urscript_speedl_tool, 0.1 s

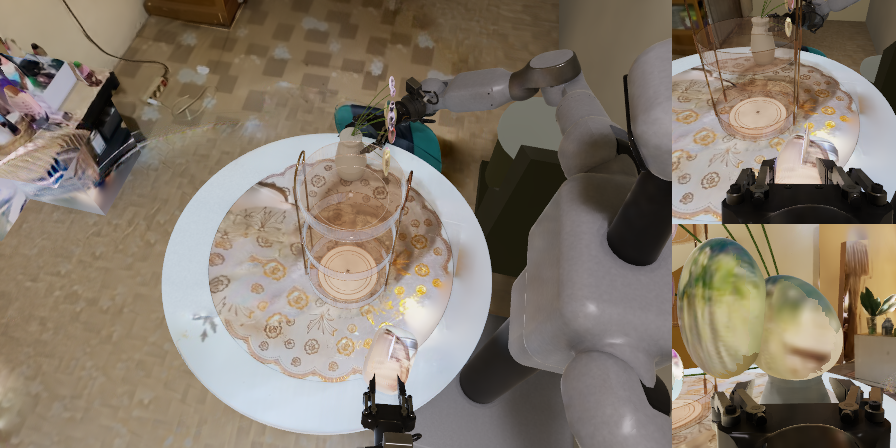R 32 1013 835, -80 0 -60, -60 1 80, 78. L 92 947 210, 5 57 82, 100 0 -6, 41. Camera 1140, 0 86 50, 100 0 0

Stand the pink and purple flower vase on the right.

speedl(in_tool([-0.008, -0.005, -0.007, 0.00, 0.00, 0.00]), a=5) # right
rq_move(27) # right
speedl(in_tool([0.000, 0.000, 0.000, 0.00, 0.00, 0.00]), a=5) # left
rq_move(139) # left
